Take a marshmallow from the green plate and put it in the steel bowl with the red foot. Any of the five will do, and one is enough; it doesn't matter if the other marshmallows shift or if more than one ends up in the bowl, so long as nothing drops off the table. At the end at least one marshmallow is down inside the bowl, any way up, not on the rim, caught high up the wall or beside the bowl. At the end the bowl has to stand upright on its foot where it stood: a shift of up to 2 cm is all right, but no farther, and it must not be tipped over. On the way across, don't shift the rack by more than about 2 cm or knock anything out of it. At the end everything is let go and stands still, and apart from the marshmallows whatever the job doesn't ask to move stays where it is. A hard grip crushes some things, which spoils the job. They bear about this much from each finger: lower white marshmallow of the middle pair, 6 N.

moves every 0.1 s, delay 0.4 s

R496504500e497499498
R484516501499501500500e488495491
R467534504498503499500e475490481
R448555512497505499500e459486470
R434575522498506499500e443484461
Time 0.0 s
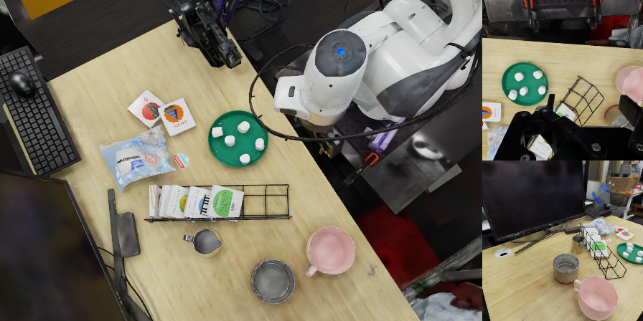C575 R536712321505600499555497416087e628628393

R428590535499507499500e429486455
R430599547501508500500e420491454
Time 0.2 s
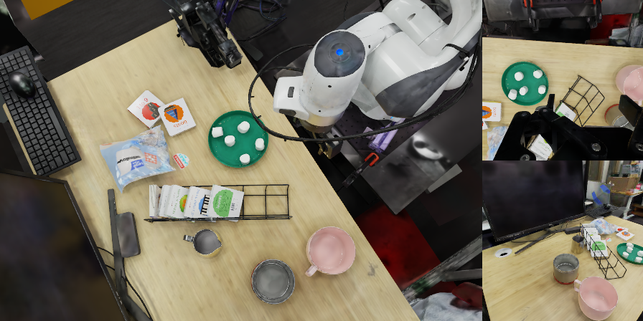C575 R534713321504600498554496416087e627628392

R437601557502508500500e418497456
R448596564504507501500e421504462
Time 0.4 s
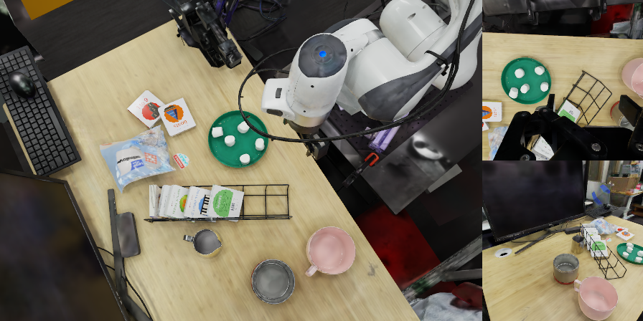C575 R527721322504600496551495414087e622626389

R461584564505506502500e429509469
R473567556505505502500e443511477
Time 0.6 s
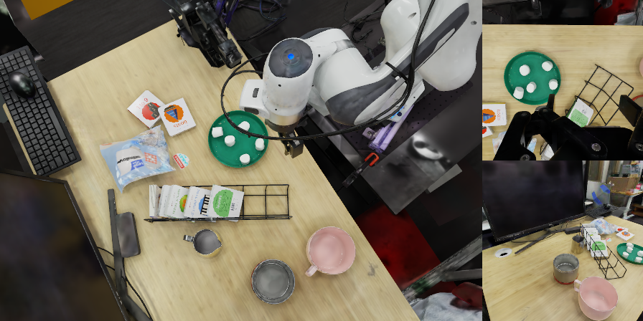C575 R514738329503600494546494412087e610624382

R484544539503503502500e462509486
R491522521e480505493
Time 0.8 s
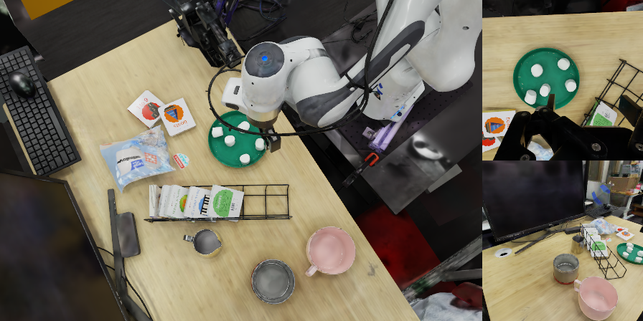C575 R508749337502600495543495410087e602623377

R495506508
R497498502
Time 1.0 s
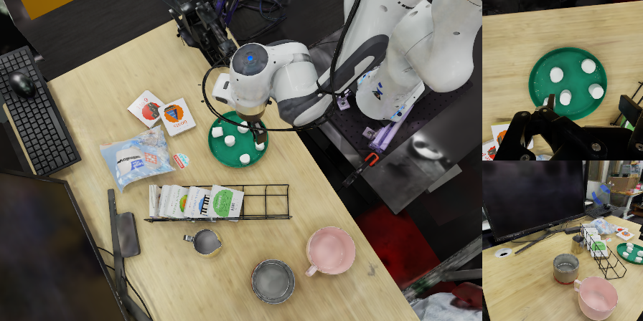C575 R501765349501600499539498408087e589625372

R497495500
R498495500
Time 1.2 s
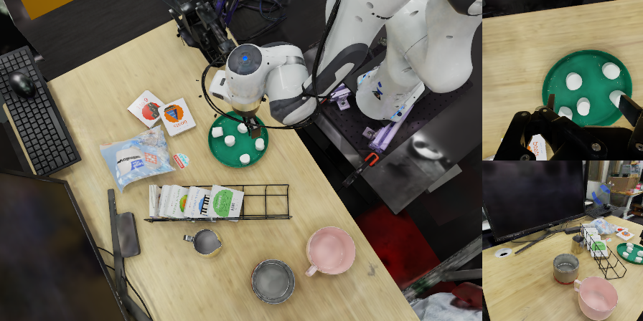C575 R500772354501600501537500407087e584626370

R498496501
R499496500
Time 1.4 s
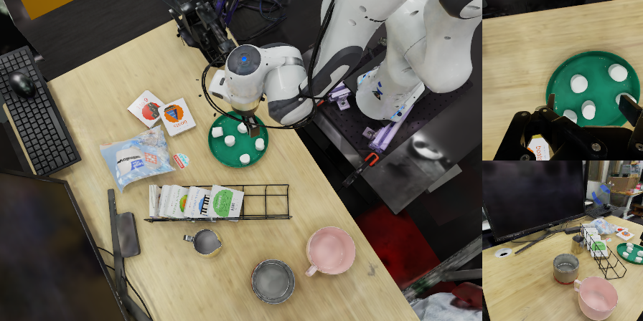C575 R500772354501600501537500407087e583627369

R500496500
R501497499
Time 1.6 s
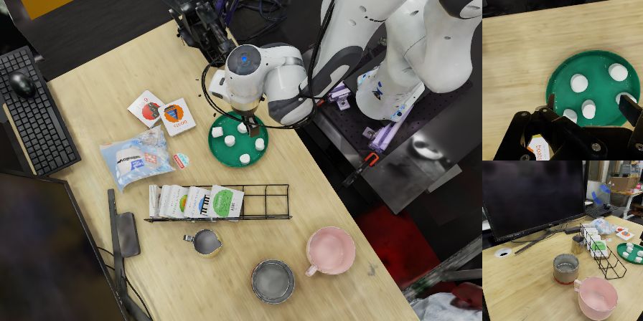C575 R499772354501600501538500407087e583627369

R502498498
R502499499
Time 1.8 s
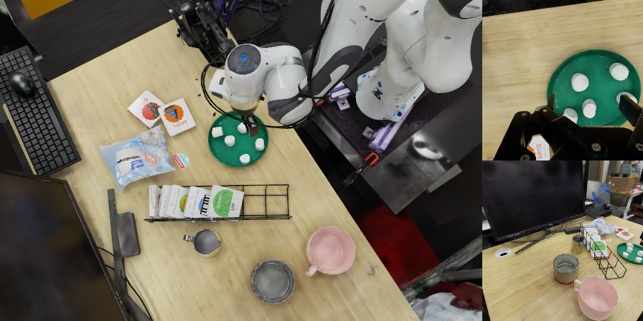C575 R499772355500600501538500408087e583627369

R503501499
R503501499
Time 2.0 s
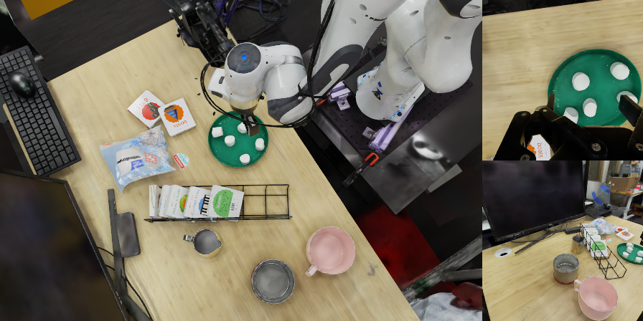C575 R498771355500600500538500408087e583626369

R503501500
R503501500
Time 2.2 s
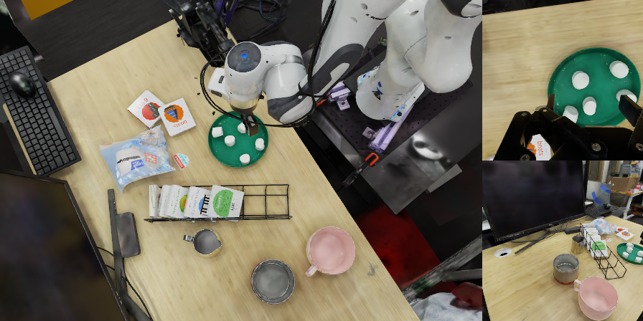C575 R498771355499600500538500408087e583626370

R503501500
R502500499
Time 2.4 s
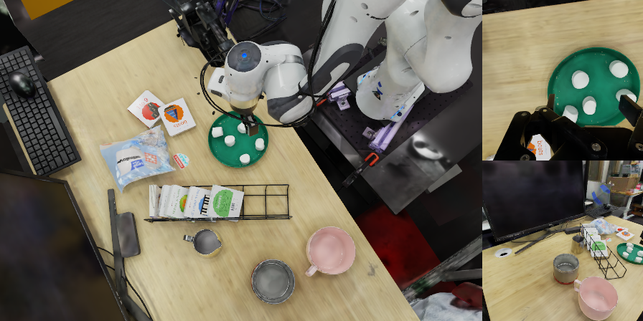C575 R498771354500600500538500407087e583626370

hold
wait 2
R499511499500500500464
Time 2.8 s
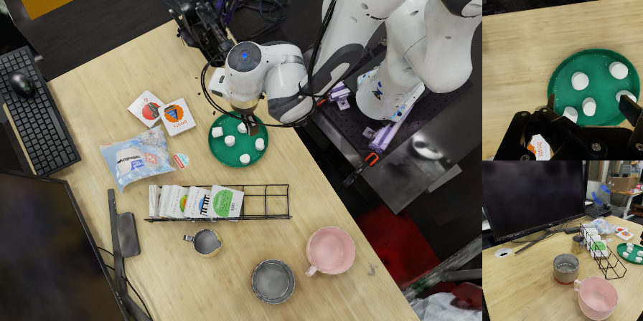C575 R499771355500600500538500407087e583626370

R498522500500500500464
R498531500501500500464
R495537501501500500479
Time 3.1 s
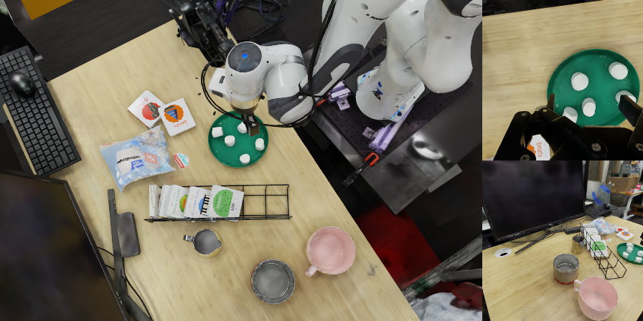C575 R499771354500600500538500408087e583626370

R494538501502500501494
R492531501
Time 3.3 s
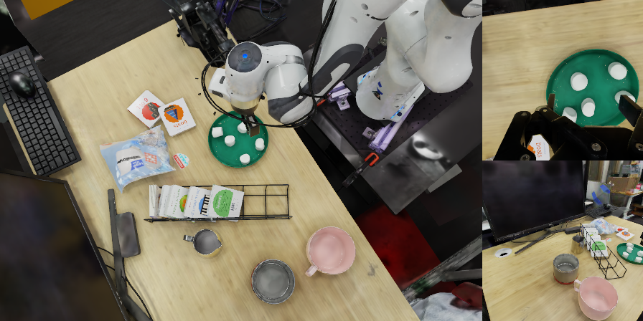C575 R500772354501600499538499407072e583626369

R492527501
R492522500
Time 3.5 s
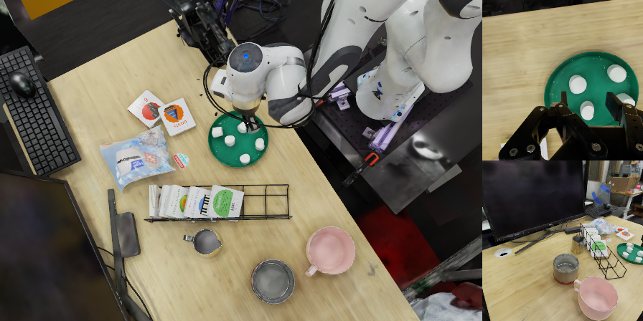C575 R500774354501600498538498407054e582627369

R492520499
R492520499
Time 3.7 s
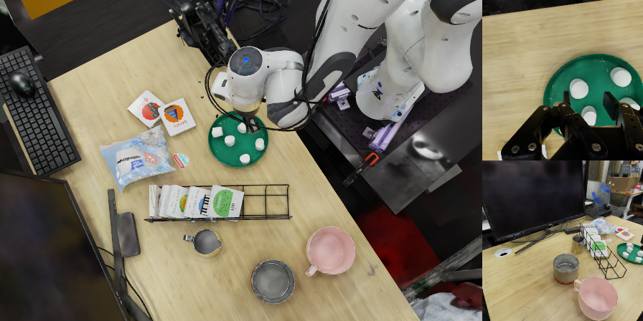C575 R500778354501600499538498407051e579628367

R492520500
R492521500
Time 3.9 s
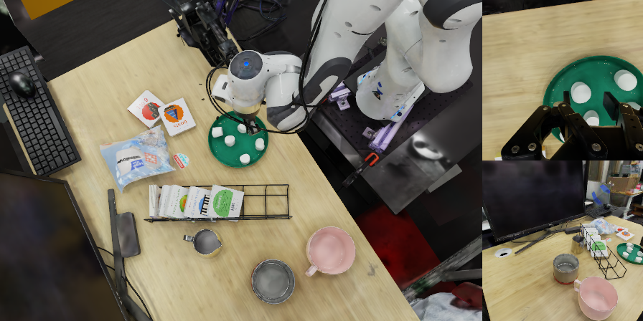C575 R501781355501600499538499407051e576629366

R492521501
R491518501
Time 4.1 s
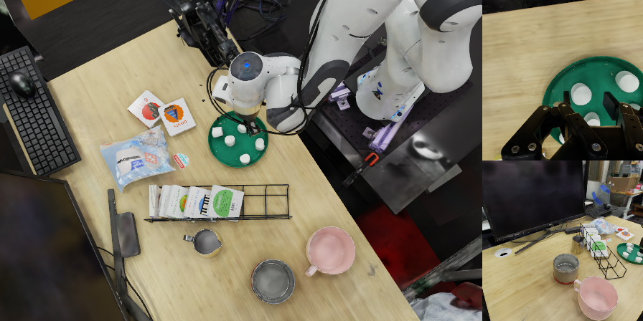C575 R501782354501600499538499407051e575630365

R491515501
R490512501
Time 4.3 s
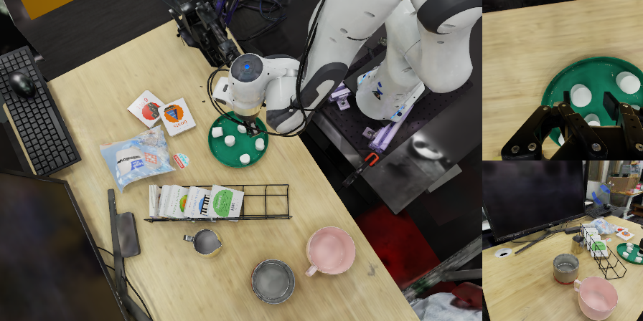C575 R501783354501600499538499407051e574630364

R490510501
R490510501
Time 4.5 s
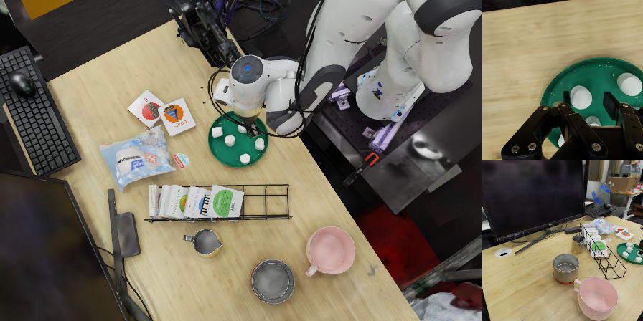C575 R501785354501600499538499407051e573631364

R491510502
R494508502
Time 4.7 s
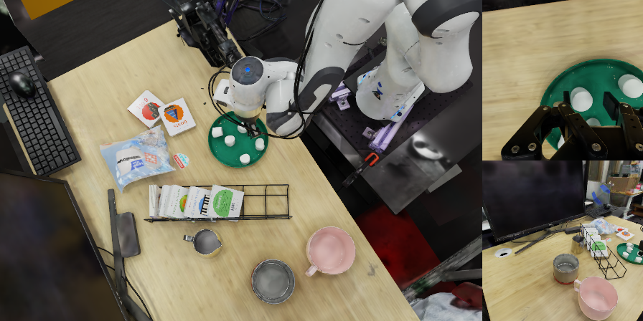C575 R501786354501600500538499407051e572631363

R496505501
R499502500
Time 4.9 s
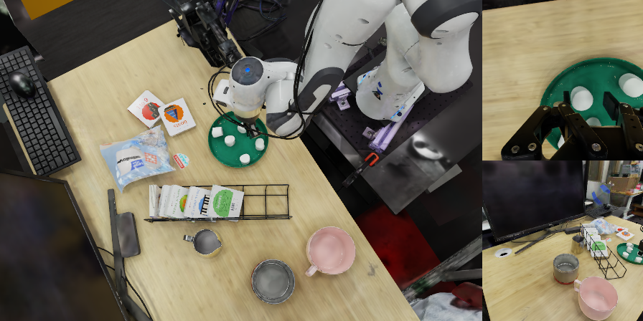C575 R501786354500600500538500407051e572631363

hold
R501497499
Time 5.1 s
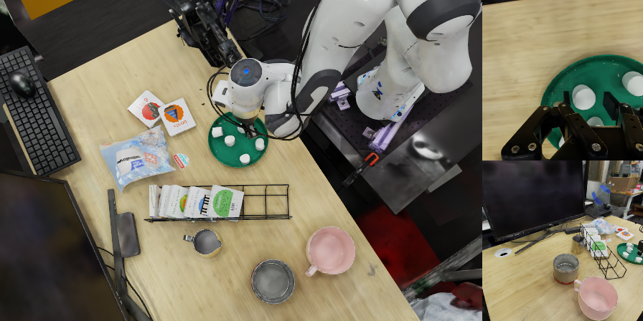C575 R499787354500600500538500407051e570632363

R501496500
R501496500
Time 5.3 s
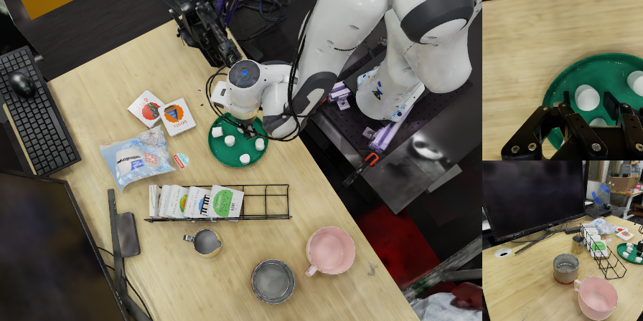C575 R499789355500600501538500407051e569633362

R502496500
R502497500
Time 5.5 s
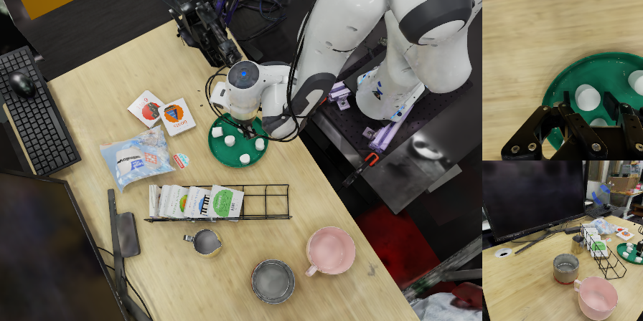C575 R498789354500600501538501407051e568633362

R502497500
R502497500
R502497500
R502497500
R503498501
R504499501
R504500501
R503500501
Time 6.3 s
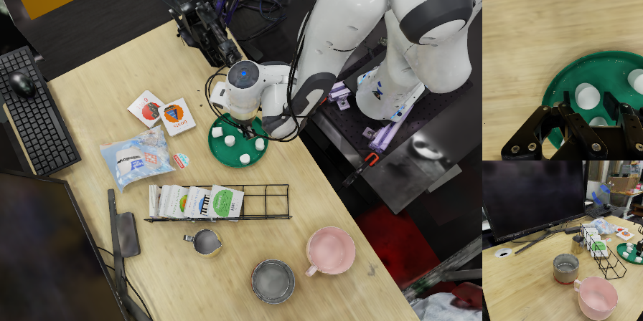C575 R498789354500600500538501407051e568633362

hold
hold
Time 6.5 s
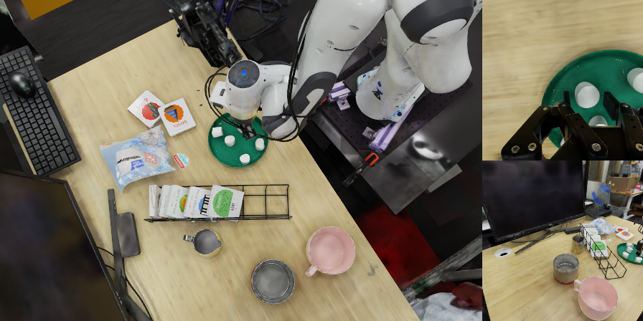C575 R498788354499600500538500407051e569633362

hold
hold
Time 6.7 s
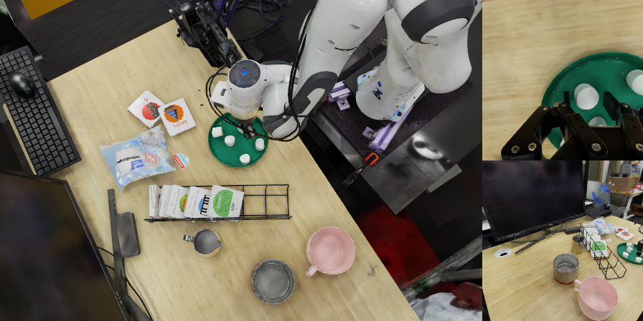C575 R499788354500600500538500407051e569633362

R499500500500500499471
R499500500500500499471
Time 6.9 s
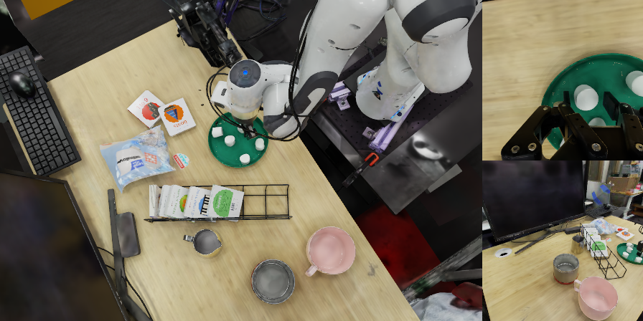C575 R499788354500600500538500407051e569633362

R499500500500500499471
R499500500500500499486
hold
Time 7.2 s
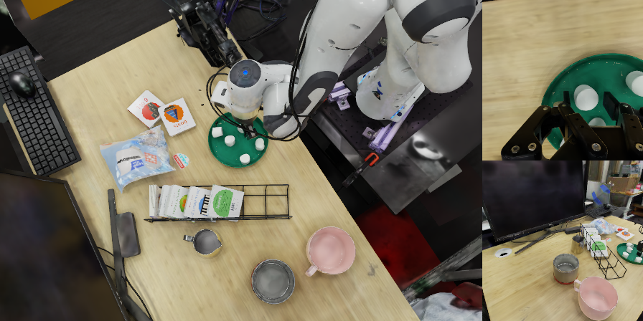C575 R499788354500600500538500407051e569633362

hold
R498500500
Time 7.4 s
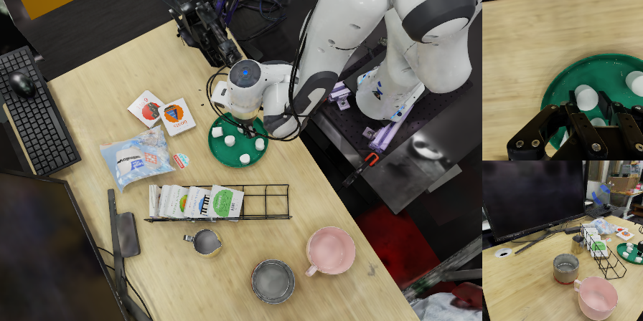C575 R499788354500600500538500407022e569633362

R498500500
hold
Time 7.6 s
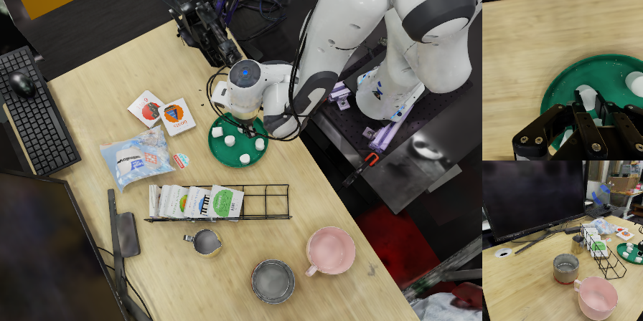C575 R499788354500600500538500407022e569633362

hold
hold
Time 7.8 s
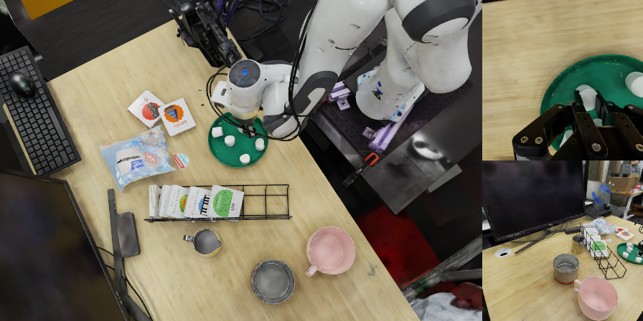C575 R499788354501600500538500407022e569633362

R500494500
R500486500
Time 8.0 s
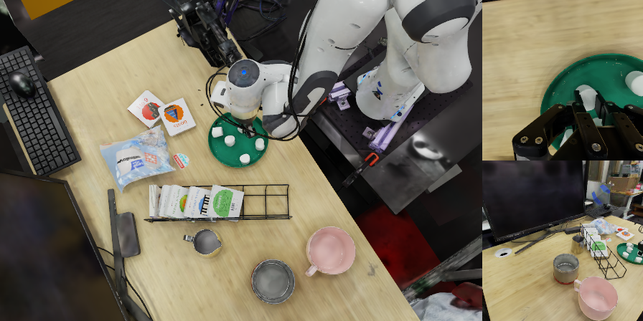C575 R499788354501600500538500407022e569633362

R500474500
R500463500
R501456499
R503453499
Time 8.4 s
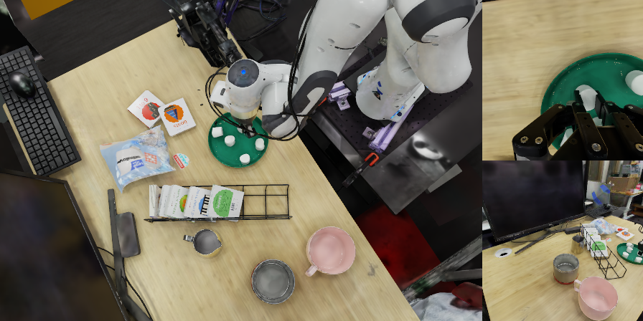C575 R499787355501600500538500407022e570632363

R504454499
R504456499
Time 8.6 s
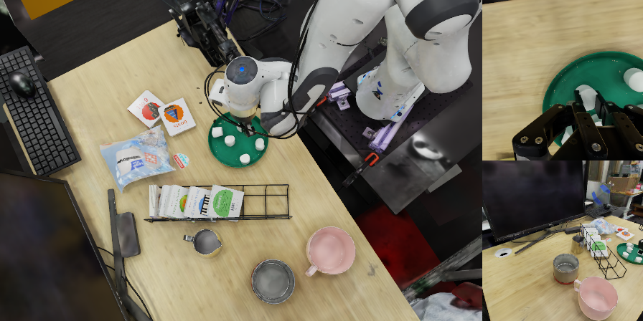C575 R498785355501600499537499407022e572631364

R505458500503500502500
R504458501503500502500
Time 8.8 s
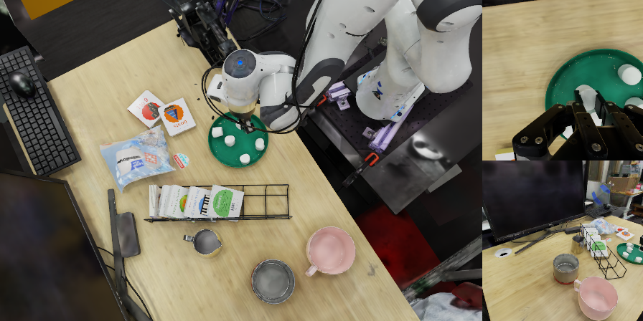C575 R498779355502600498538498408022e576629366

R503465501503501502500
R502471502503501501500
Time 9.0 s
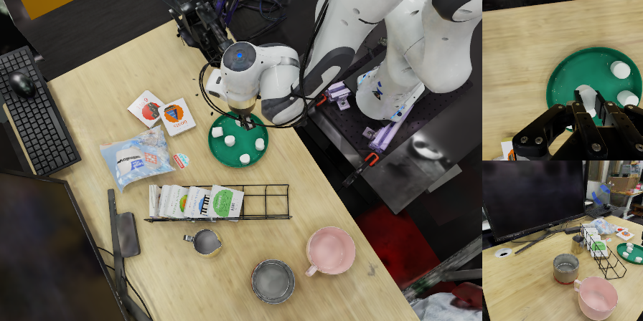C575 R498772354502600498538497408022e582627369

R501482502503501501500
R500491503504501501500
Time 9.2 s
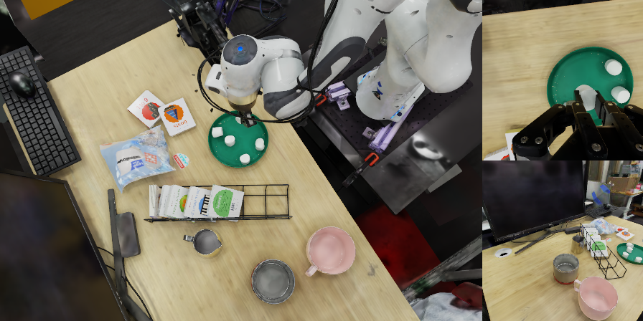C575 R498765354501600498539497408022e587625372

R499498504504501501500
R499501504504501501500
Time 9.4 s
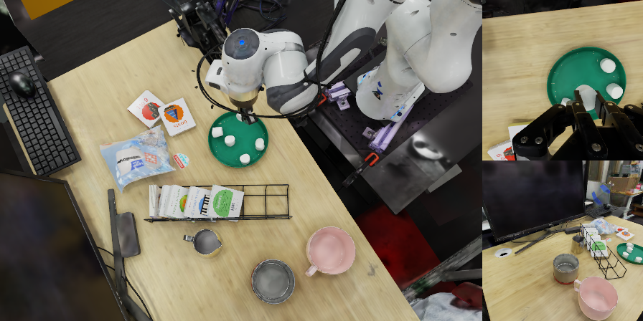C575 R499760354501600497539497408022e591624374

R498501504504501501500
R498501503504501501500
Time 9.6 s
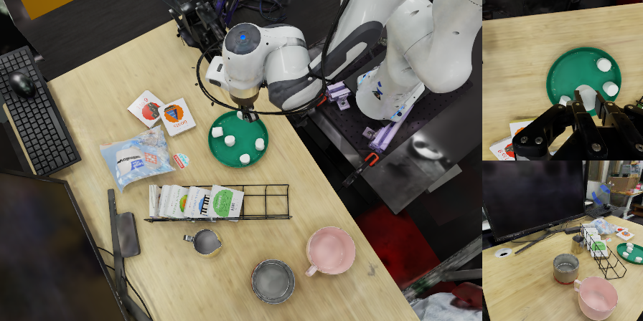C575 R499757354501600497539496408022e594624375

R499501502503501501500
hold
